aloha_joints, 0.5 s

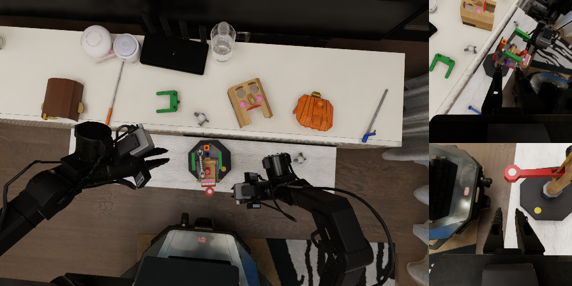R joints 20 113 -57 5 38 -73, 276 -104 30, -23 75 -62, 97 12 -20, 17. L joints -30 89 -80 21 -22 23, 374 85 245, 23 -73 -65, -83 -50 27, 19. Camera 384 -34 870, 5 1 -100, 8 -100 -1
[-0.515, 1.555, -1.403, 0.371, -0.387, 0.394, 0.20, 0.343, 1.974, -0.987, 0.091, 0.666, -1.268, 0.17]

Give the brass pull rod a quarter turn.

[-0.220, 1.579, -1.035, -0.053, -0.859, 0.735, 0.19, 0.606, 1.788, -1.091, 0.385, 0.277, -0.870, 0.25]
